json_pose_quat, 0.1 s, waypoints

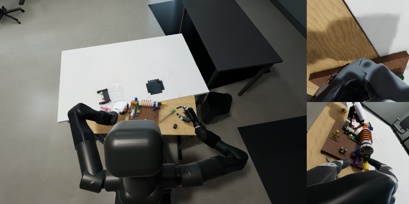R 409 -234 166, 27 91 -30, 81 -5 59, 30, tips -22 105 164, -24 156 181, -27 98 112, -46 102 113, -63 103 107. L 490 135 28, -5 -50 -86, 94 -31 13, 20, tips 47 112 157, 49 157 162, 42 111 103, 62 113 95, 77 117 89. Camera -27 -37 1125, 47 -3 -88, -4 -100 2
{"right": {"position": [0.409, -0.234, 0.166], "rotation": [0.179, -0.455, -0.667, -0.562], "gripper": 0.030, "thumb": [-0.022, 0.105, 0.164], "index": [-0.024, 0.156, 0.181], "middle": [-0.027, 0.098, 0.112], "ring": [-0.046, 0.102, 0.113], "little": [-0.063, 0.103, 0.107]}, "left": {"position": [0.490, 0.135, 0.028], "rotation": [0.199, 0.793, 0.551, -0.167], "gripper": 0.020, "thumb": [0.047, 0.112, 0.157], "index": [0.049, 0.157, 0.162], "middle": [0.042, 0.111, 0.103], "ring": [0.062, 0.113, 0.095], "little": [0.077, 0.117, 0.089]}}

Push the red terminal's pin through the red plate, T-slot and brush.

{"right": {"position": [0.409, -0.234, 0.165], "rotation": [0.179, -0.452, -0.669, -0.562], "gripper": 0.035, "thumb": [-0.022, 0.106, 0.164], "index": [-0.024, 0.155, 0.181]}, "left": {"position": [0.484, 0.134, 0.025], "rotation": [0.236, 0.809, 0.526, -0.115], "gripper": 0.000, "thumb": [0.047, 0.111, 0.158]}}
